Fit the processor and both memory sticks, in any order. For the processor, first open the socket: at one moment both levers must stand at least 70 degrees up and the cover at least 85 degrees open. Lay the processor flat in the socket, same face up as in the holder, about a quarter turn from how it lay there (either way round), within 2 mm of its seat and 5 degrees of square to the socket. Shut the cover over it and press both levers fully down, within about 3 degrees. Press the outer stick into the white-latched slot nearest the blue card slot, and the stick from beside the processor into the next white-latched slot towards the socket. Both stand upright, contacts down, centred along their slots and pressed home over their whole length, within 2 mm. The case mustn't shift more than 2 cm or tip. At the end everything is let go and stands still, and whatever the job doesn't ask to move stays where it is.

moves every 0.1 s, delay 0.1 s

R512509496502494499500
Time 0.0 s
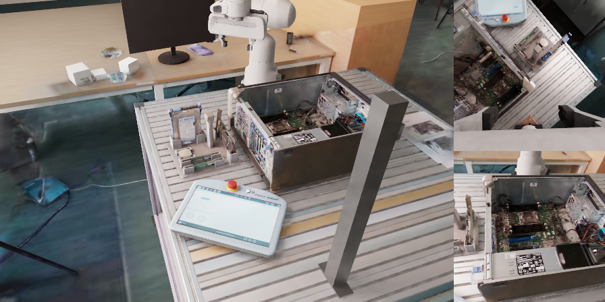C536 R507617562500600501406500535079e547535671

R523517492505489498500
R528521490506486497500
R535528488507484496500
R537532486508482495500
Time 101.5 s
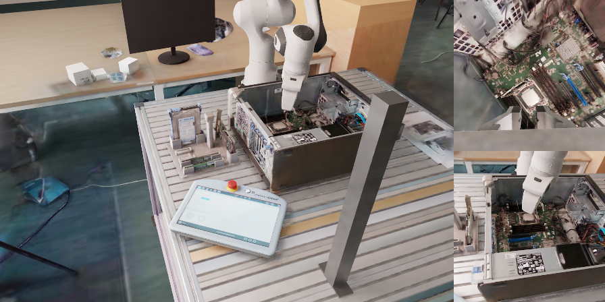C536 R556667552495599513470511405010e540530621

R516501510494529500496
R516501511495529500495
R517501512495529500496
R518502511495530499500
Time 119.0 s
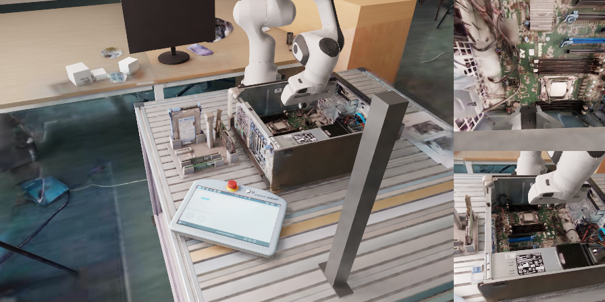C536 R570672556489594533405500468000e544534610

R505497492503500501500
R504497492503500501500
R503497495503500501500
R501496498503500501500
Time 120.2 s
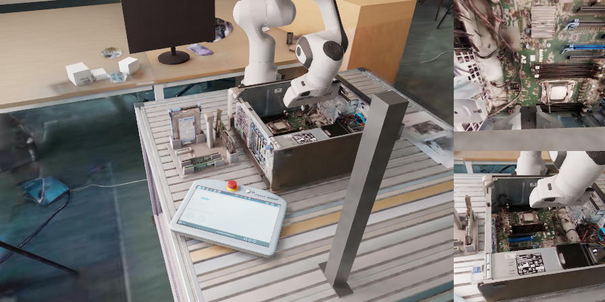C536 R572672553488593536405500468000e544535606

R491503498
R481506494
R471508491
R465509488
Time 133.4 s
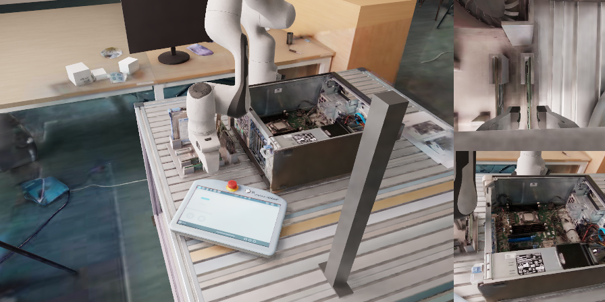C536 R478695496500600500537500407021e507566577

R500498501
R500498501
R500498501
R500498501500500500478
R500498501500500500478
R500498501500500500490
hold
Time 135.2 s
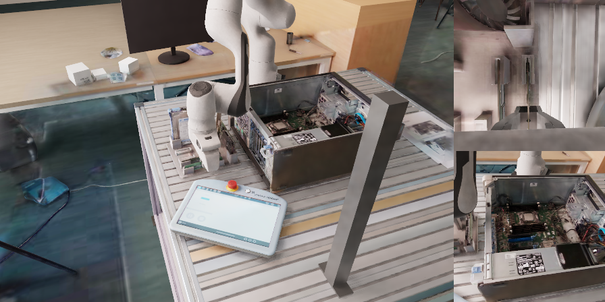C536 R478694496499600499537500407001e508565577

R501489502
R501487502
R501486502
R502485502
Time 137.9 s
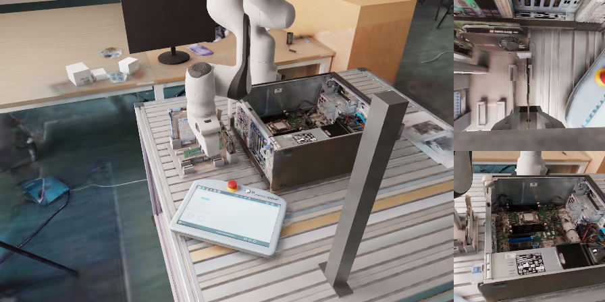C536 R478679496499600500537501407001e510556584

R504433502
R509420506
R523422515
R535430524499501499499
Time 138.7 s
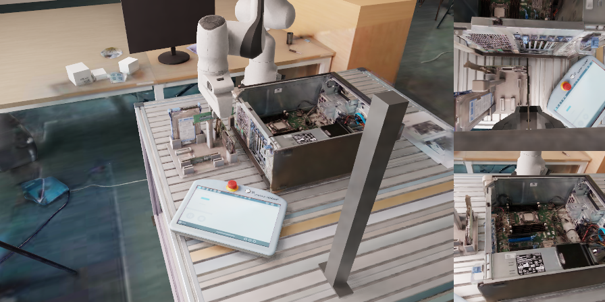C536 R490646500499600500538501407001e520540600

R536496528
R538498527
R543499528
R535499523
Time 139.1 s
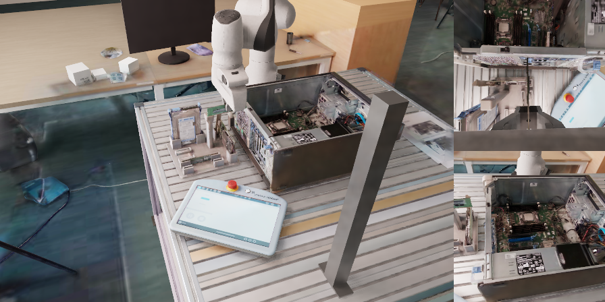C536 R500644506500600502537502407001e525536606

R536498523497502500499
R537499524497502500499
R542499526497502500499
R535500522496502500499
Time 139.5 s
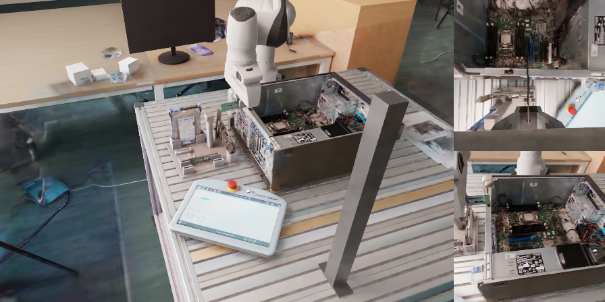C536 R510644512500600504537503407001e529533611

R536499523496502500499
R537499524496502500499
R541500526496502500499
R533500521496502500499
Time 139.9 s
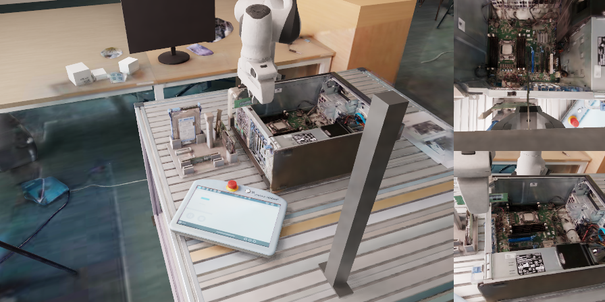C536 R521644518499600504536504407001e533531617

R535501522496502500499
R536501523496502500499
R541503526496502500499
R533502521496502500499
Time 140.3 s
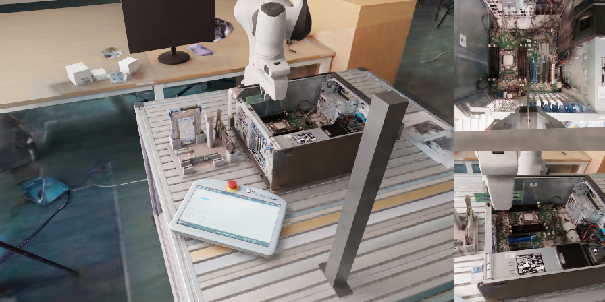C536 R531644523499600503535504406001e536530622

R533508521496501500499
R532514521496502501499
R536520523496502501499
R528516518496502501499
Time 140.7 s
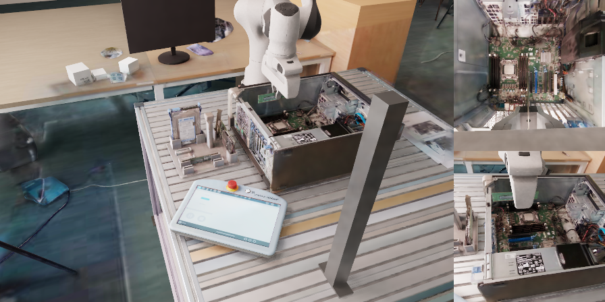C536 R541646529498600503534503406001e539529625

R524523516496501502499
R518530513496501503499
R518539512496501504499
R515535509497500503499
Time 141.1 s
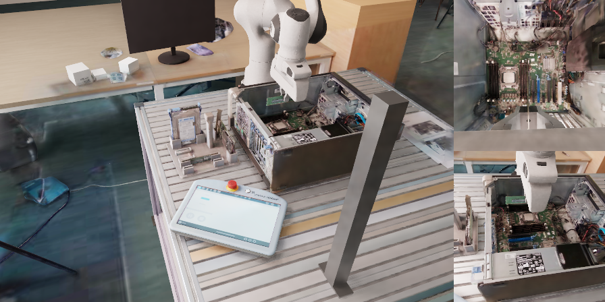C536 R548652534495600501533503406001e540530625

R512541505497500502499
R508545501497500502499
R506549500497500503499
R505543500
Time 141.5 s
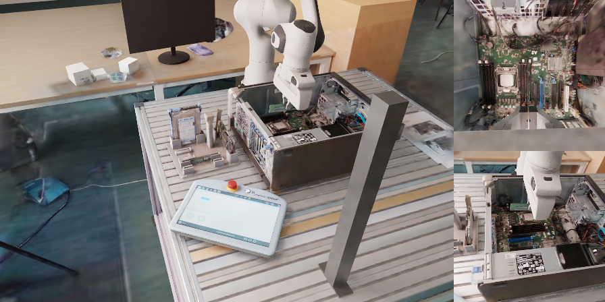C536 R551662536489599500533503406001e539531618

R503541499
R503535497499501499499
R503531495
R504528494
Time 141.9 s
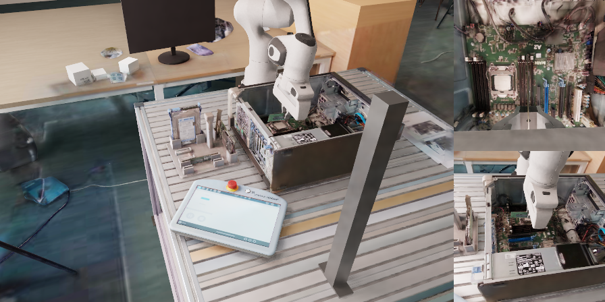C536 R551672537487599499533504406001e536534608

R505523494498500499499
R505520495
R504518496
R504517496
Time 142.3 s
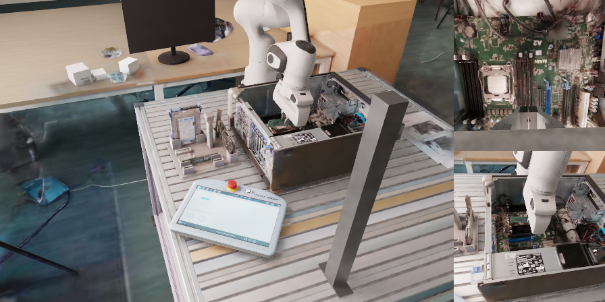C536 R551678536486599499533504406001e535537603

R504517497
R504517497
R504516497
R504513497
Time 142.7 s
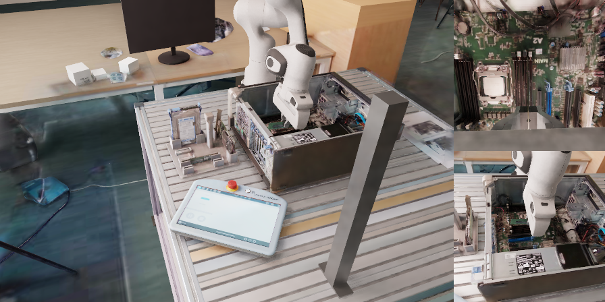C536 R551681536486599499533504406001e535538600

R504510497
R503508497
R503506497
R503506498
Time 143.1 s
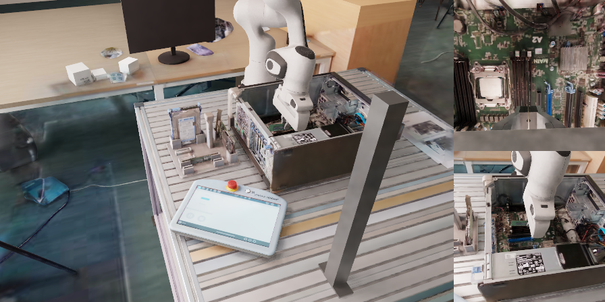C536 R551682536487599499533503406001e535539598

R502504499
R501502499
hold
hold
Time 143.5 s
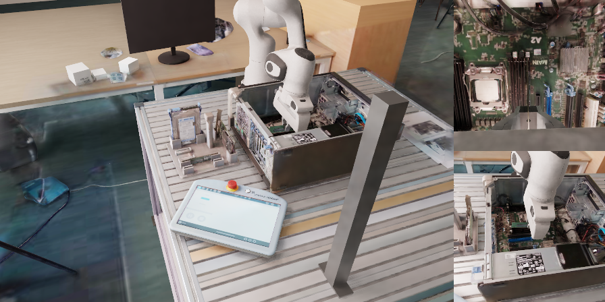C536 R552684535488599498533502406001e535540596

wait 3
R500503500
R500507499
R500509499
R501511499
R501510499
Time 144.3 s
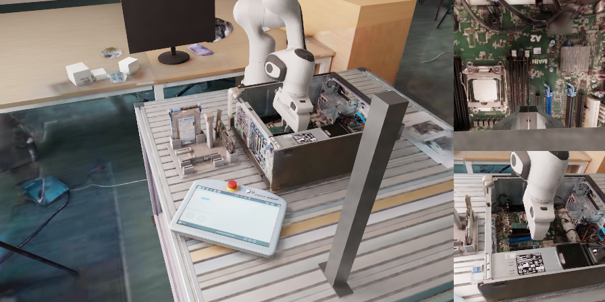C536 R552685535487599497533502406001e535541595

R501509499
R501506499
R500505499
R500503500
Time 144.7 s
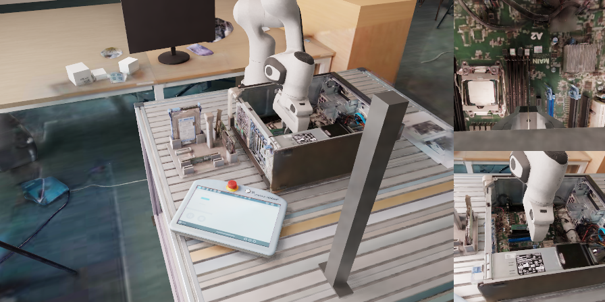C536 R552687535488599498533502406001e535542593

R500503500
R501502501
R501502501
R503502501
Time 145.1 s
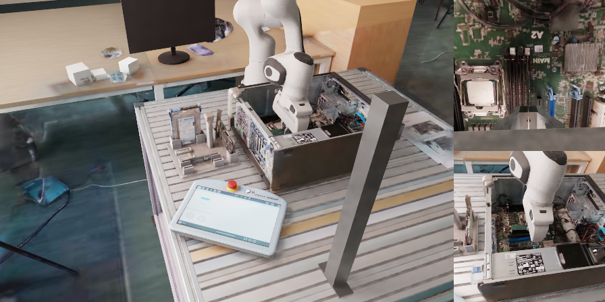C536 R552687535488599498533502406001e535543593

R504502501
R505502501
R506502501
R506502501501500499499
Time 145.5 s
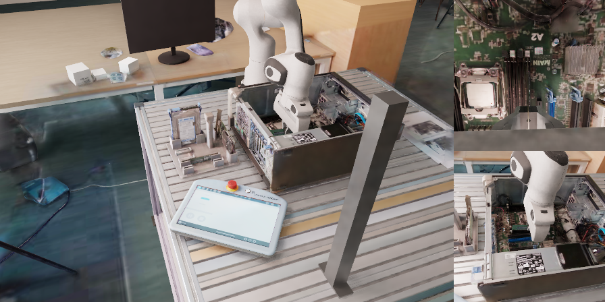C536 R552688536488599498533502406001e535543593

R506502501
R505502501
R505501500
R504501500
R504501500
R504501500
R504501500
R504501500
R503500500
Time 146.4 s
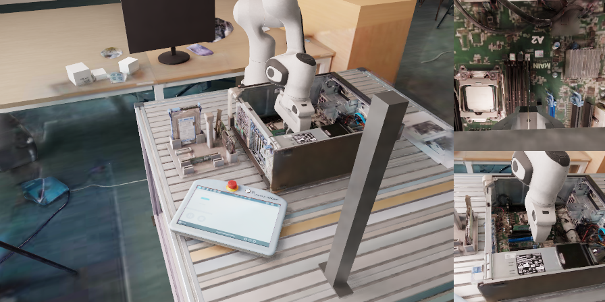C536 R554688536488599498533502406001e536543592

R502500500
R502500500
R502500500
R502500500
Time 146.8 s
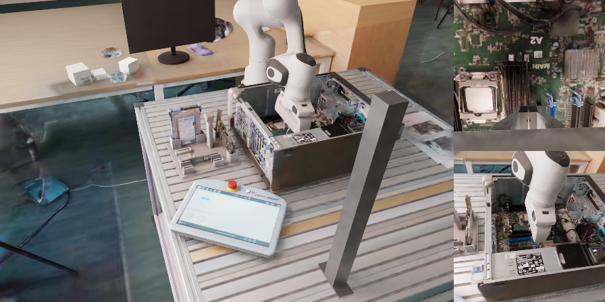C536 R554688536488599498532502405001e536543592

R502500500
R502500500
R502500500
R502500500
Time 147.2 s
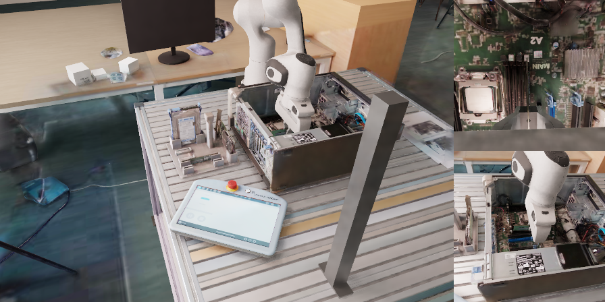C536 R554688536488599499532502405001e535543592

hold
hold
R501500500500500498499
R500501500501500497499
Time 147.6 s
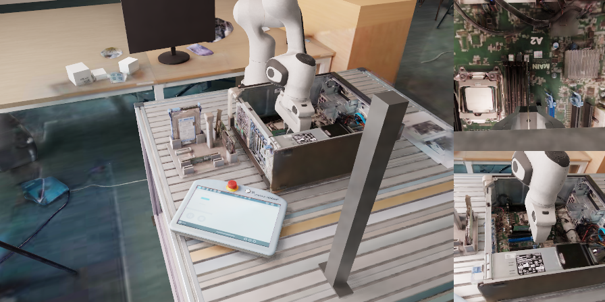C536 R554688536488599499533503406001e535543592

R500502500501501496499
R499503500501501496499
R499503500500501495499
R498503500500501495499
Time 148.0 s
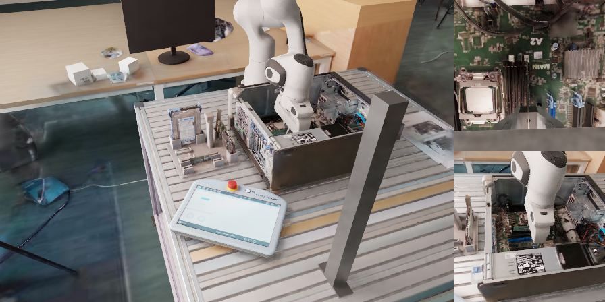C536 R554688536491600500532503405001e534543592

R497503500500501495499
R497504500500501494499
R497504499500501494499
R497505499500500494499
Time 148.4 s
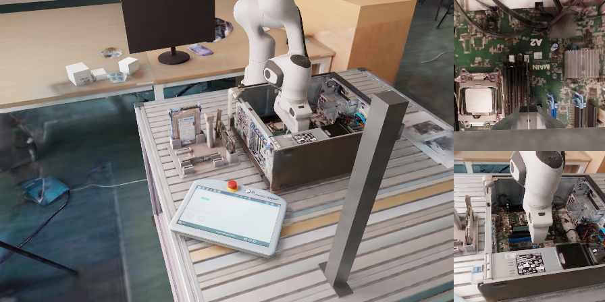C536 R554689536495600502532504405001e532544591

R497507499499500496499
R496508499499500497499
R496508499
R496508499
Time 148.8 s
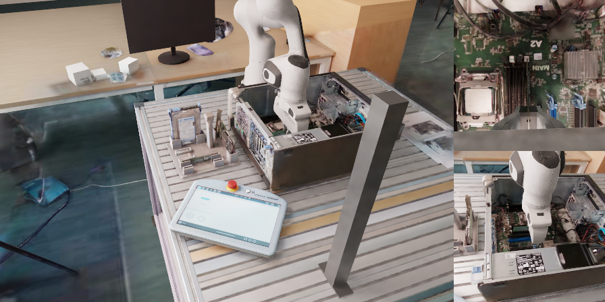C536 R554689536497600503533503406001e530544591

R496508499
R496508499
R496508499
R496508499
R496508499
R496508499
R496508499
R496508499
R496508499
R496508499
R496508499
R497503500498500499499
R498499501498500501499
R498499501
R498500501
R498500501498501500499
R497501501498501499499
R497502501
R497503501499501498499
R497503501
R496504500
R496505500
R496506500499500498499
R496506500
R496507500
R496507500
R496507500
R496507500
R496507500
R496507500
R496507500
R496507500
R496507500
R496507500
R496507500
R496507500
R496507500
R496507500
R497503500498500500499
R498498501497500502499
R498497502497501503499
R498496502496501505499
R498496502497502504499
R498496502497502503499
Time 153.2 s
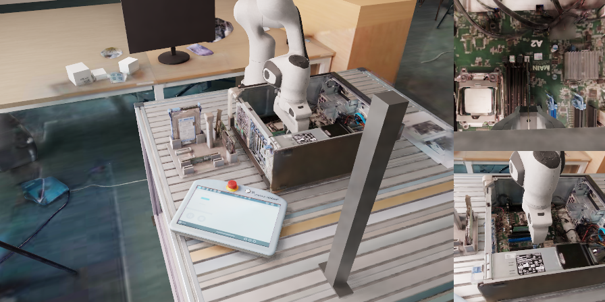C536 R554689536496600502533503406001e531544591

R498497502497502502499
R498497502497502502499
R498497502497502502499
R498497502498502502499
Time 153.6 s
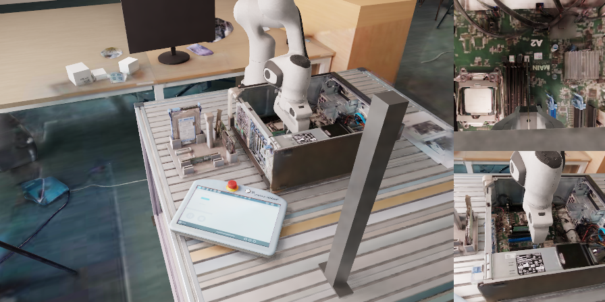C536 R554689536495600501533503406001e532544591

R498497502
R498497502
R498498502
R498498501
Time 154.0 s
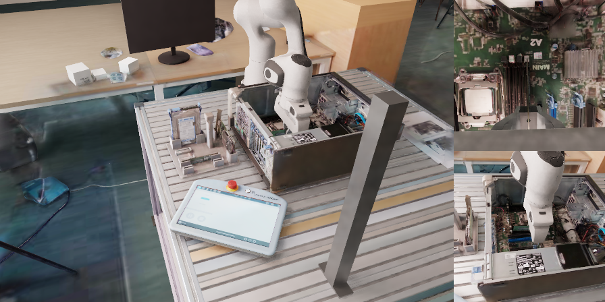C536 R554689536493600500532502405001e533544592

R498498501
R498499501
R498499501
R498500501
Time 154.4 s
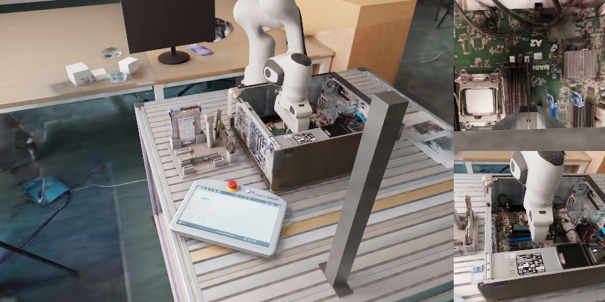C536 R554688536494600500531502405001e533543592

R498500501
R498500501
R498501501
R498501501
R498501501
R498501501
R498501500500499500499
R498501499501498499499
R498502499
R498502499501498498499
R498502498501498498499
R499502498501498498499
R499502498
R499503499
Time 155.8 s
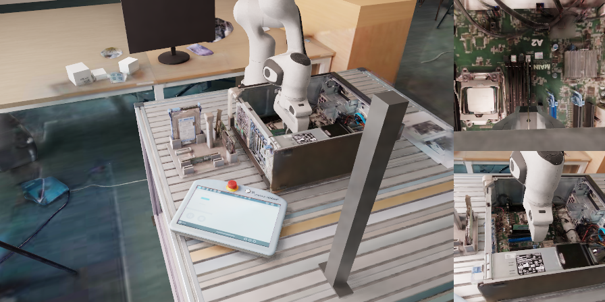C536 R553688536494600500532502405001e533543592

R500503499
R501503499
R502503499
R502503499
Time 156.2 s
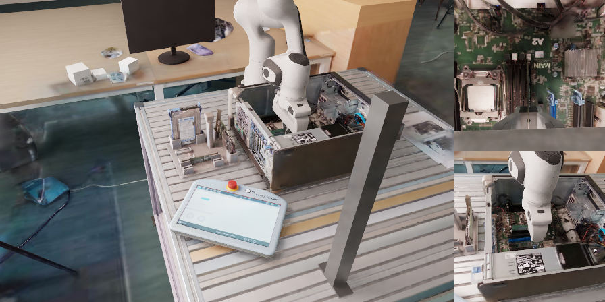C536 R553688536495600500533502406001e532543592

R502503499
R502502499
R502502499
hold
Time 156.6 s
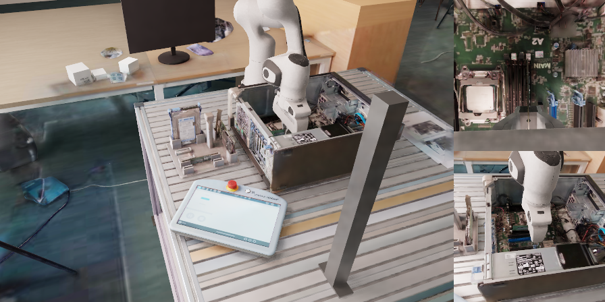C536 R553689536495600500533502406001e532544592

hold
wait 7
R499499500500501499499
R499500499
R499501499500501497499
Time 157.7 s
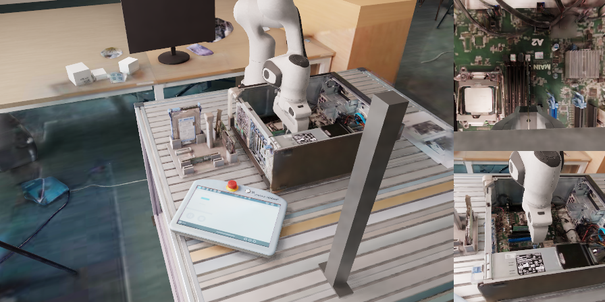C536 R553689536496600501533502406001e532544591

R499502499501500497499
R498502500501500496499
R498503500501500497499
R499504500
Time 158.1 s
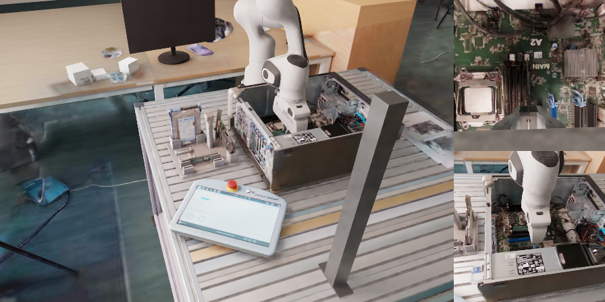C536 R553689536497600501532502405001e531544591

R500504500
R500506500
R500507500
R500507500
R500506500
R500506500
R500506500
R500506500
R500506500
R500506500
R500506500
R500506500
R500506500
R500506500
R500506500
R500506500
R500503500
R501500500500499500499
R502500500
R503500501
R503501501
R503501501500499499499
R502502501
R502503501
R502504501
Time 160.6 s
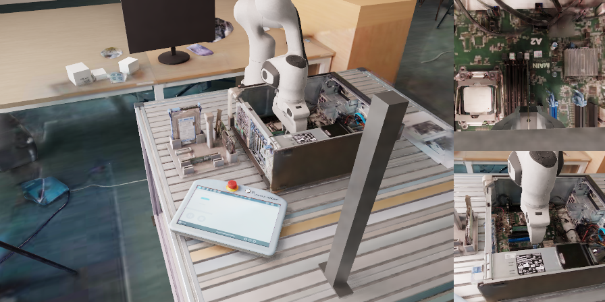C536 R553689536498600501532502405001e530544591

R501505500
R501506500
R501507500
R501507500
R501507500
R501507500
R501507500
R501507500
R501507500
R501507500
R501507500
R501507500
R501507500
R501507500
R501507500
R501507500
R501503500
R501499501
R501499501500499500499
R501498501499500501499
R502498501
R503498501
R503498501
R503498502
R503498502
R503498502
R503498502
R503498502
R503498502
R503498502
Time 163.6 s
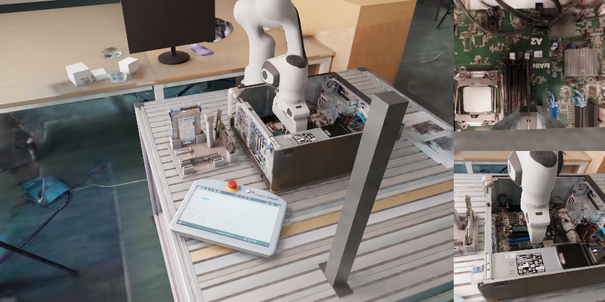C536 R553689536498600501533502406001e530544591

R503498502
R503498502
R503498502
R503498502
R503498502
R503498502
R503498502
R503497502499500502499
R503496502499500503499
R503496502499500504499
R503495502499500504499
R503496501499500503499
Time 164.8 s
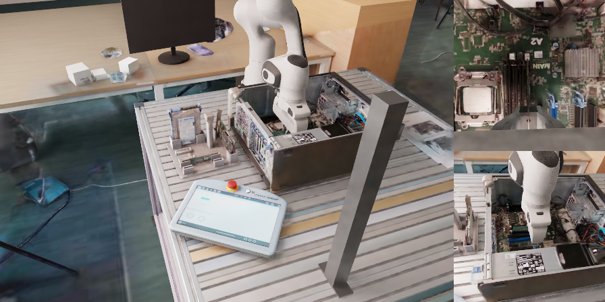C536 R553689536496600501533502406001e531544591

R501496501
R501496501
R501496501
R501496501
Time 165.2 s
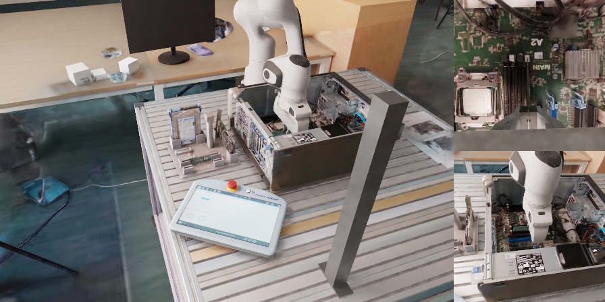C536 R554689536495600500533502406001e532544591

R500496501
R500496501
R500496501
R500497501
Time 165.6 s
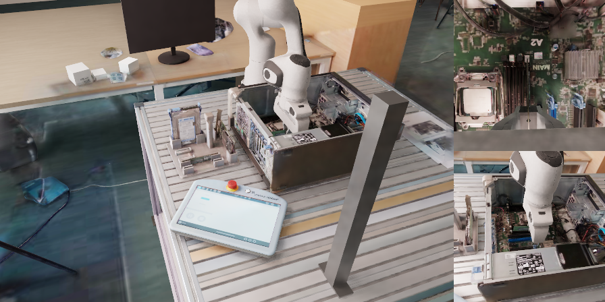C536 R554689536495600500533502406001e533544591

R500498501
hold
hold
hold
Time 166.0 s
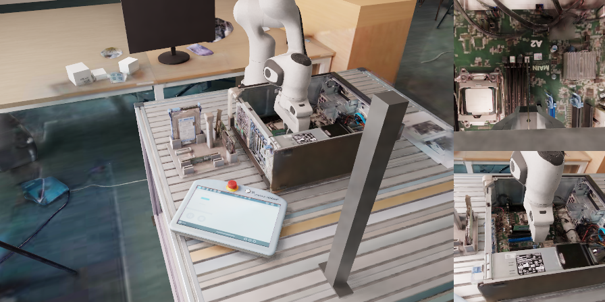C536 R554688536494600499533501406001e533543592

hold
R499501501
R498502500501500498499
R498503500501500497499
R497504500502500496499
R497505500502500495499
R497506500502499495499
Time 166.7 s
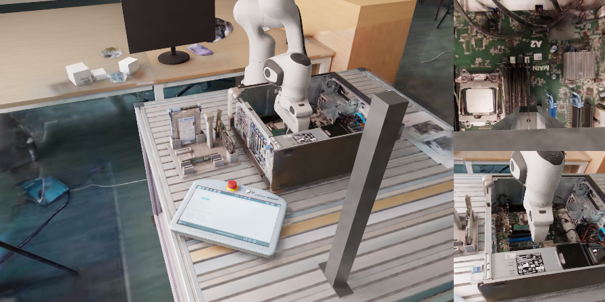C536 R554688536495600500532501405001e532543592

R497507499502499495499
R497508499502499496499
R498509498502499496499
R498509498501498497499
